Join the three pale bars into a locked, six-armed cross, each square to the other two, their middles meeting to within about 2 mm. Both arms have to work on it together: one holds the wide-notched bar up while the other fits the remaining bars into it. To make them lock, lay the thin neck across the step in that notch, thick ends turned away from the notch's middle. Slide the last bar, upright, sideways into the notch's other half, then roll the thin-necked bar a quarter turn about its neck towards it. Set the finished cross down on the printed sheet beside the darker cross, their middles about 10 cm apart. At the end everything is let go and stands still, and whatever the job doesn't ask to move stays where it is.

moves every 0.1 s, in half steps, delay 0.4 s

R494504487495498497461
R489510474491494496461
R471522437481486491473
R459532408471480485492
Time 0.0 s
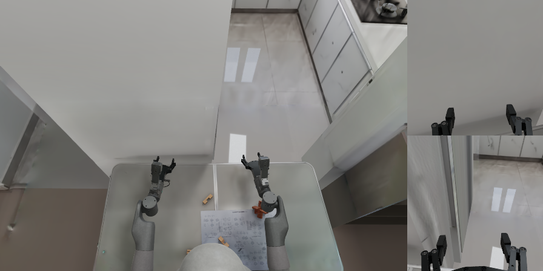C561 R554781380486527595599498515071e570778237 L447784377514526596599501485071e432779236

R453534393468478482500
R452536391466478482500
R451542385464478481500
R453542380463478479500
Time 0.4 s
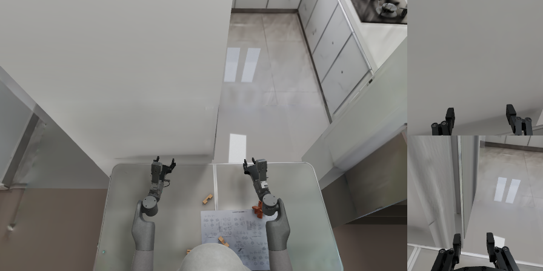C561 R550784371481538591597495522033e573777233 L447784377514526596599501485071e432779236

R456542381466480480500
R458540389466482480500
R460542391466482482500
R471544390465482476500e635414596
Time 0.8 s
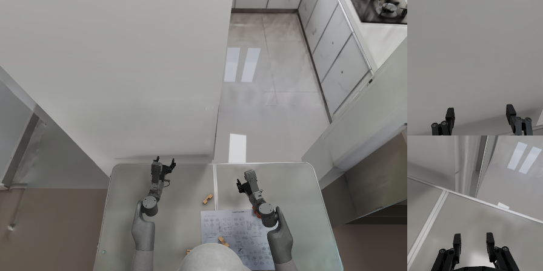C561 R542792351476559577593491537033e580774226 L447784377514526596599501485071e432779236

R473552368457482470500e609418612
R476568339447480464500e576432612
R482578323444478461500e541456599
R485582313442478460500e534444626
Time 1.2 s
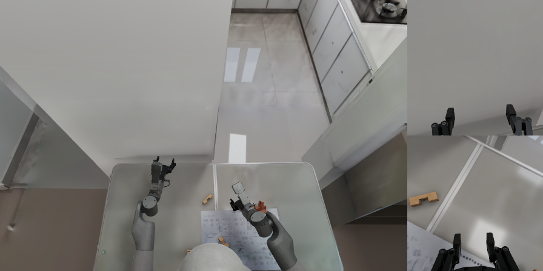C561 R533800330474577558586491550033e593768227 L447784377514526596599501485071e432779236

R489578321444478461500e528414668
R500574337448482462500e509400688
R520556387464488466500e494418649
R526538433479492475500e485444597
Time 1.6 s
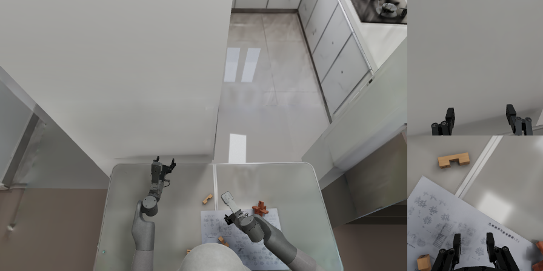C561 R525808309479591536580496559033e605759243 L447784377514526596599501485071e432779236

R513512486495494489500
hold
hold
hold
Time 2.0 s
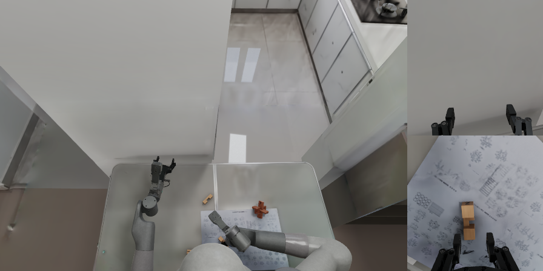C561 R521819283491599507575502567033e606748267 L447784377514526596599501485071e432779236

hold
R503518487
R505534472500502500500
R505544472
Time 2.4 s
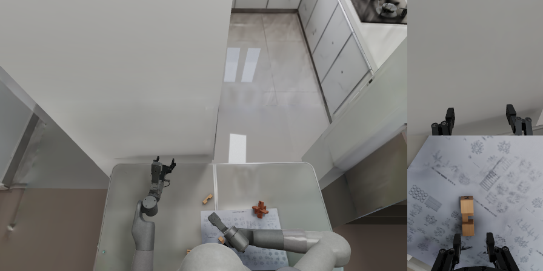C561 R523820281496600505573500568033e605745271 L447784377514526596599501485071e432779236

R502546485e494498510
R501540496e491492521
R501530504
R501516502
R500506500
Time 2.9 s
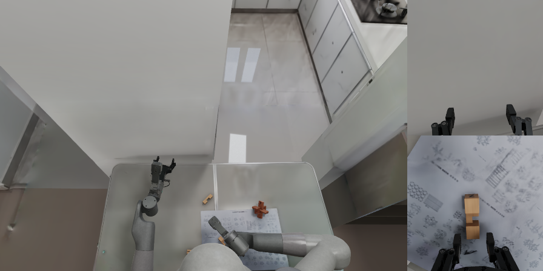C561 R523827278495600505573500568033e605747270 L447784377514526596599501485071e432779236

hold
hold
R499500498500500500474 L507504488493508506462
R499500498500500500474 L515510477487518512462
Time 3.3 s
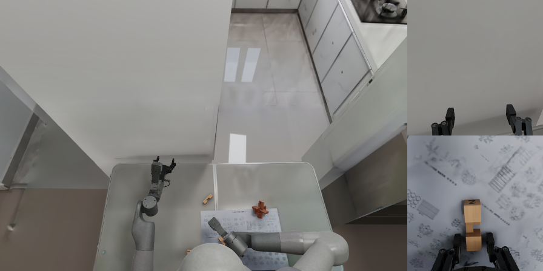C561 R523832278496600505573500568033e604746272 L447784377514526596599501485071e432779236

R500500500500500500484 L528516451474536526473
R500500500500500500491 L542524431464548535492
R500500500500500500491e496486518 L544522416459558540500
R500500500500500500491e497484521 L546528407455562541500
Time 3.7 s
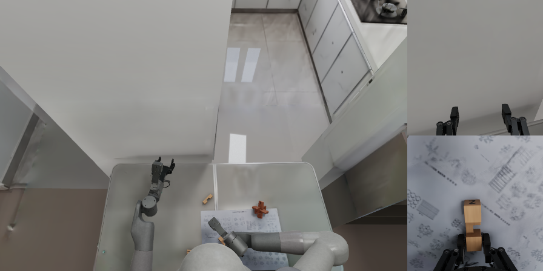C561 R523832278496600505573500568020e604746272 L448785375518530594598503481050e429778236

R501486502 L542530400456564537500
R501474502 L541534392457564532500
R501462520505496503490 L532538386460558527500
R504456538508494506490 L529540383463556522500
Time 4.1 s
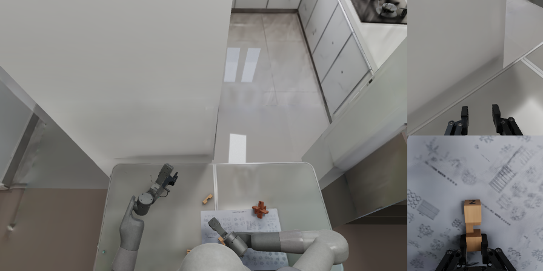C561 R523832278496600505574500568017e604745273 L457791359538560570582513444033e410769240

R510460578513486511490e532440510 L524546373467554515500
R515468610519480516490e538434502 L521546368472550510500
R529474633522476513490 L513548364480542501500
R532474636523476510490 L510546369488536495500
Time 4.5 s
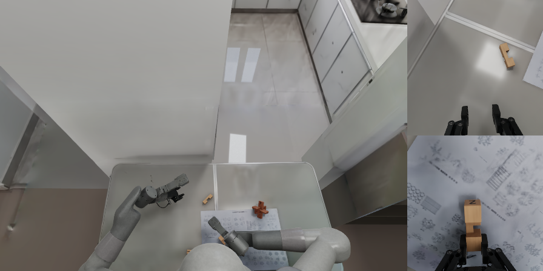C561 R523827280495600506572500569017e605742274 L467799335546585526546503411033e393753252

R535468631522476504490 L499550364497530488500e459460432
R536462621519474501490 L494548363504526482500e454444419
R544448619517472493490 L483548366510520483500
R552436618515472486490 L486544371513516480500
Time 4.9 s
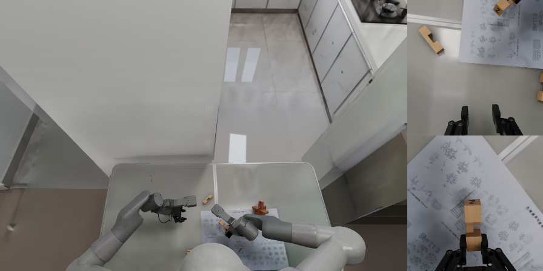C561 R526821301482597516559497581017e612731274 L471808309546589496513488402033e388746252

R560418608510470477490 L484532403508510485500
R565408595504468468490 L488524431504506491500
R570392576497466459490 L496510468503504495500
R576384558493466452490 L496504485
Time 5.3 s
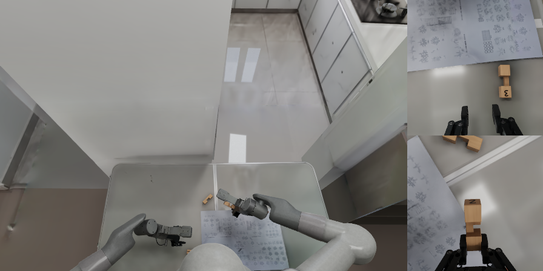C561 R534813325480595524541486590017e614720276 L470817284556582493495495400033e380736238

R573386541489472451490
R567394526485476452490
R552420517490482463490
R539442512493488475490
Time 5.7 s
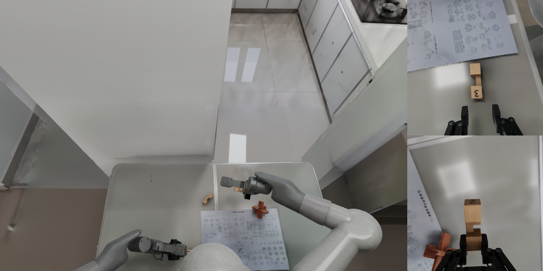C561 R548796339499598519514481597017e609701283 L469821273561579494490500400033e377728233

R523472502494494487490
R512486505
R510494499
R508494500
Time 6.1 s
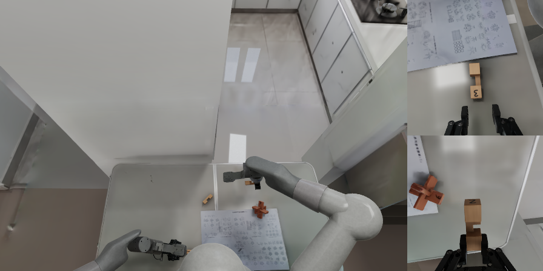C561 R559779343524596512495489599017e598681288 L468821272561579494490500400033e377727233

R508494500
R508496498
R504496499
hold
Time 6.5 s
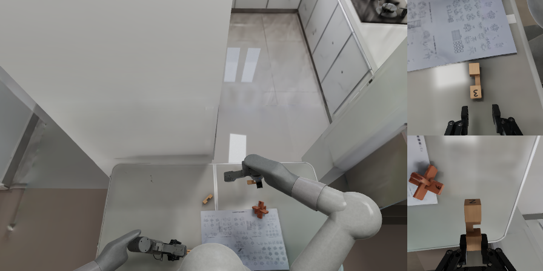C561 R560777344527596511493491599017e596678288 L468821272561579494490500400033e377727233

hold
hold
hold
L505512503
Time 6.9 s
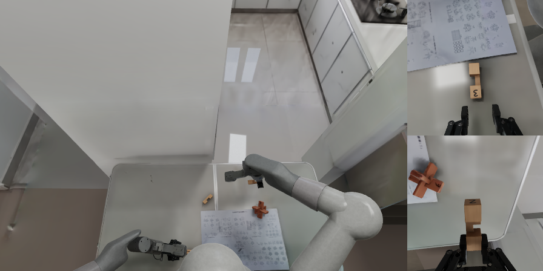C561 R561776344528595511493491599017e596678288 L468821272561579494490500400033e377727233

L510526508
L520534505
L524536504
L527532499
L525528500
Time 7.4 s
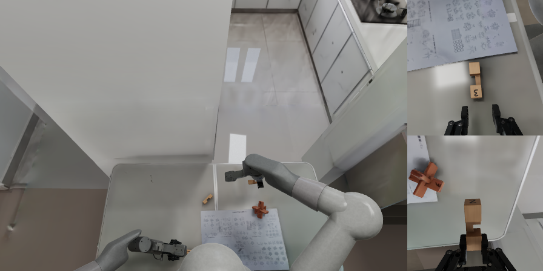C561 R561776344528595511492491599018e596677288 L468822272561579494490500401033e377728233

L520524499
L515518500
L509510502
L503504503
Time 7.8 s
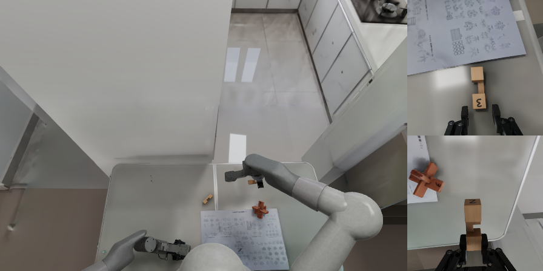C561 R561776344528595511492491599018e596677288 L473829273561579493490500401033e380737233

hold
hold
hold
L501498502500498500474
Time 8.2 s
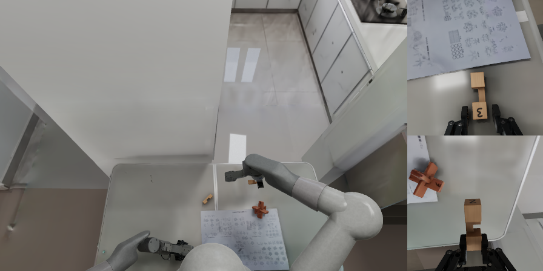C561 R561776344528595511492491599018e596677288 L476832273561579493490500401033e382741233

L502498499500498500474
L502498499500500500484
L499500498500500500491
L500500500500500500491
L500500500500500500491
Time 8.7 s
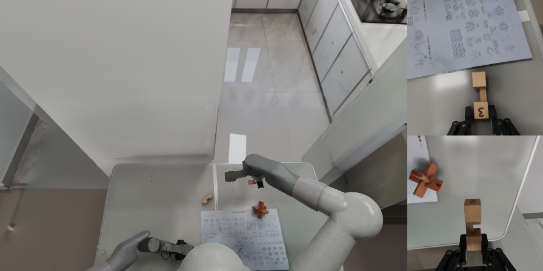C561 R561776344528595511492491599018e596677288 L476832273561579494490500400020e382741233

L500486500
L500472500
L504448507503488489490
L510428514506476478490
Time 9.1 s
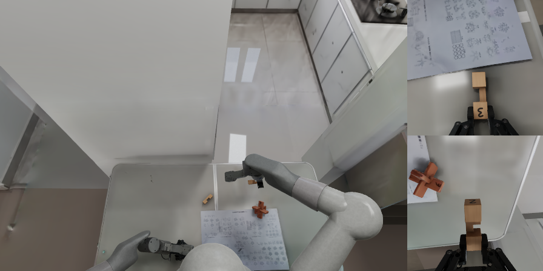C561 R561776344528595511492491599018e596677288 L476832273561579494490500400017e382740233

L515424517511460462490
L523424523513448449490
L522432519510448445490
L527436522509452442490
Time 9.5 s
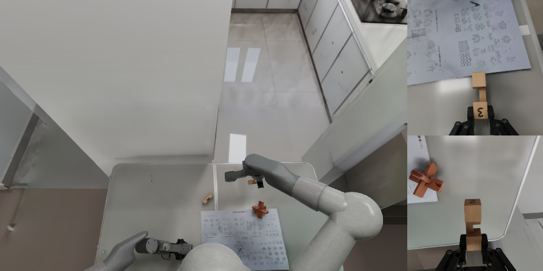C561 R561776344528595511492491599018e596677288 L477824274566575499497502400017e380736232

L537434531511458433490
L546428541511462425490
L558426555509470419490
L567428563506478415490
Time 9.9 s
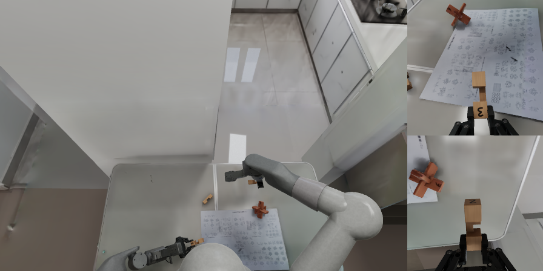C561 R561776344528595511492491599018e596677288 L482807281584544533534506406017e378728227

L580430576501490417490
L588436582495502419490
L596444586486516423490
L602454587477526430490e627582572
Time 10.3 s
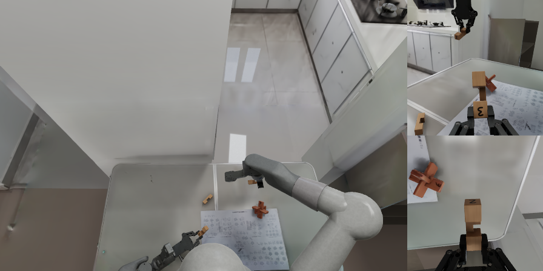C561 R561776344528595511492491599018e596677288 L493791291583492556554486417017e388747222

L604466586464530441490e619558557
L602474587454532446490
L596482580449534456490
L593486577445534463490
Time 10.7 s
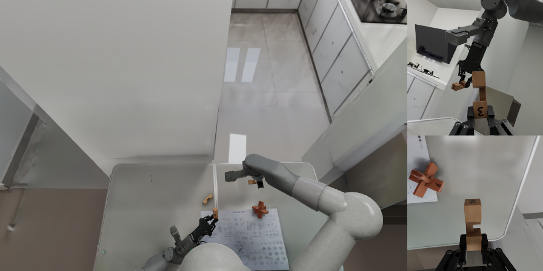C561 R561776344528595511492491599018e596677288 L511779307569453556532451419017e410770231

L586492568447532473490
L583490563453528477490
L570490552472516487490
L558486538488508493490
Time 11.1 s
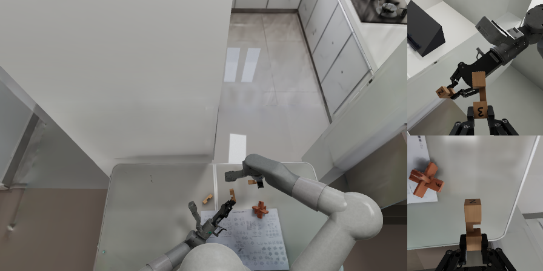C561 R561776344528595511492491599018e596677288 L529776322563448558495423437017e430778241

L538492525495502497490
L523494517
L510498508
L503498503
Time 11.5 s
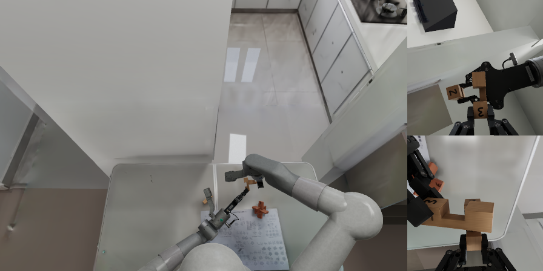C561 R561776344528595511492491599018e596677288 L545775334567458561472410468017e441779249

hold
hold
L506504500501498498490
L515508500503496495490
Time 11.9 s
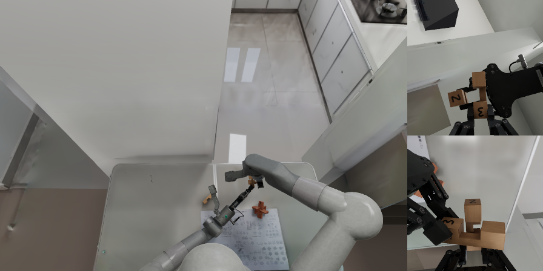C561 R561776344528595511492491599018e596677288 L551774338567458561470409470017e446778252

L513512501
L509512502
L503508505
L502502508e497494519
L502500506e495494520
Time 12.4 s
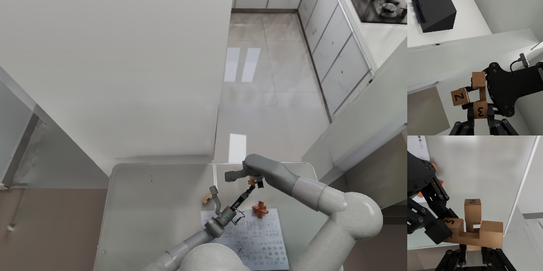C561 R561776344528595511492491599018e596677288 L552775338565456562469410469017e449778252

L501502502
L501506502489502499490
L501508502477506498490
L500506500484506500490
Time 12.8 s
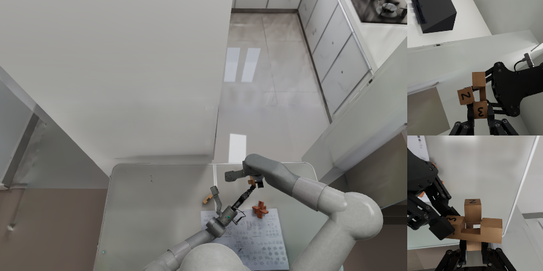C561 R561776344528595511492491599018e596677288 L553776338565456562468410469017e450777254

L496502501e487498506
hold
hold
hold
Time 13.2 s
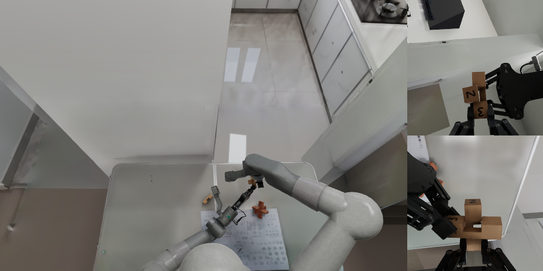C561 R561776344528595511493491599017e596677288 L554777339566460563467408477017e449778254

hold
L499502502490502501490
L499506502478504502490
L498510501485502504490
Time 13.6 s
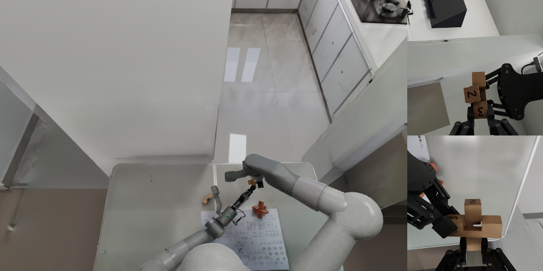C561 R561776344528595511492491599017e596677288 L554777338567462563468408479017e447777254

L498512501495500505490
L498512501
L496510499
L496508499500500500514
L496506501500500500511e494496510
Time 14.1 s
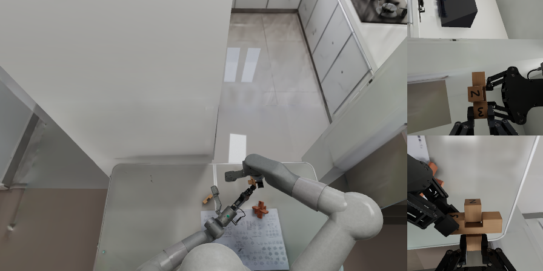C561 R561776344528595511492491599017e596677288 L554778339569469565469406488017e445778253

L498504501498500501508e494496510
hold
L503500497
hold
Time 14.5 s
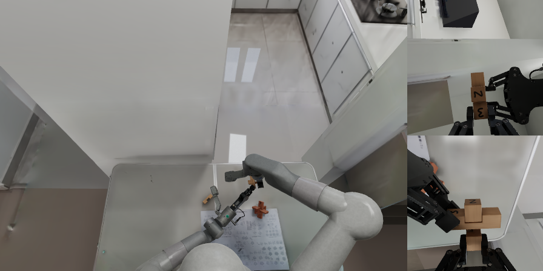C561 R561776344528595511492491599017e596677288 L553779339569470566470405488023e444778254

hold
hold
hold
hold
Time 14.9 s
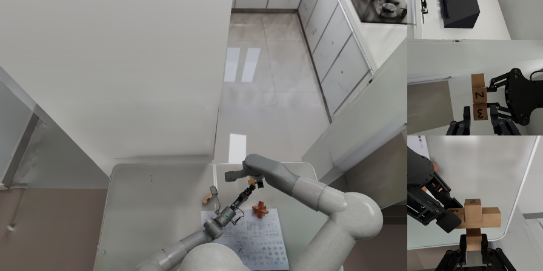C561 R561776344528595511492491599017e596677288 L553780339569470566470405489027e443777254

hold
L492502494
L486506485
L468518473501502504500
L455524462502502506500
R496502499504496499490 L444536467500510523505
R491502496503494497490 L443544474500518539505
R483502490507488494490 L431548491505528559500
R477500490510482491490 L429554498507538573500
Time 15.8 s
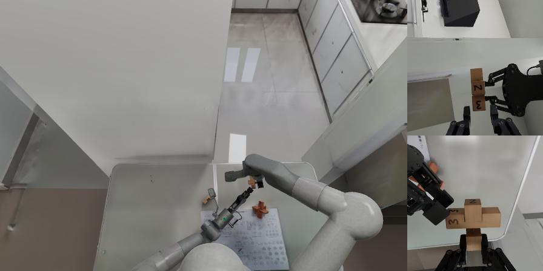C561 R561776344528595511492491599017e595677288 L549781335570471565471405488027e438777253

R464502483511472489490 L422550509512540577500
R456502481513466486490 L423548506512540575500
R452504476511464487490 L423546506514540575500e451434550
R453504477509464487490 L423546508516540576500e472442551
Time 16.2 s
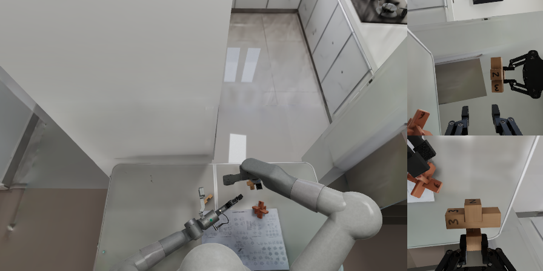C561 R559777343530594516486488598017e594677288 L537792330586497552503400491032e419771255

R450506476507462486490 L422544510518540576500
R448506477507460486490e463496518 L423544508518542576500
R448504475503458489490e469498515 L429542506520538573500
R448510468499460490490 L436536507520536567500
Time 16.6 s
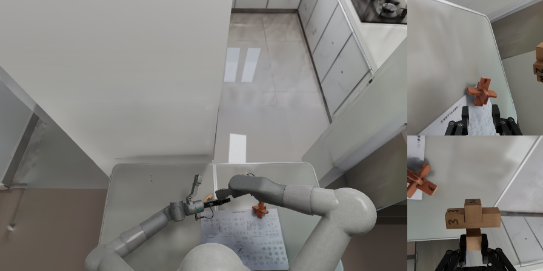C561 R551777339533590530465482592017e590675290 L524803330587539528546414478032e404757265

R449508472498460492490 L438536502518536566500
R450504476497460495490 L437538504520534567500
R451504478495460497490 L457528503515526548500
R450504476493460498490 L475516500508516531500
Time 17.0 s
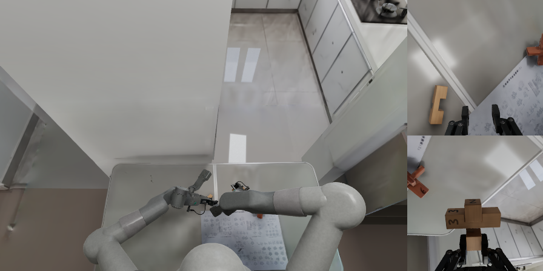C561 R541778335530585543439483577018e583673293 L507814331559579514574453452032e404747278

R450504476492458500490 L484508502504506515500e511470524
R449504479492458502490e512506499 Le502464522
R453504479491462505490e523514500 L493498506
R456508475488466507490 L495500503
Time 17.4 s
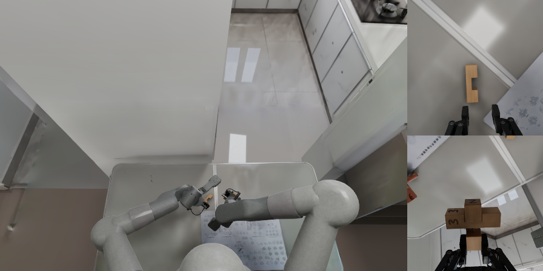C561 R529780328518586548417488554018e578671294 L495822331521597515571496430032e411742287

R457506478488464509490
R457504478489464511490 Le499474513
R467502484492472508490 Le500468516
R477502490493478506490e525518500 L497498505
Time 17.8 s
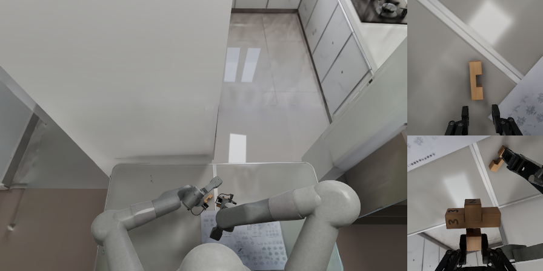C561 R518782324503589545405489528018e579672294 L494822331517597516570499429032e413738290

R484502494495486505490e523522500
R489502497495492505490
R494500500
R499498504 Le501480510
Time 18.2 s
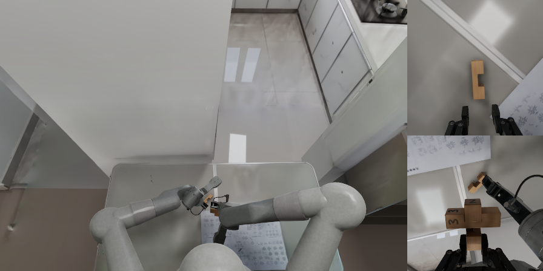C561 R510783319487592537401484505018e583673293 L493822331517597516570500429032e413735292

Le502482508
hold
hold
hold
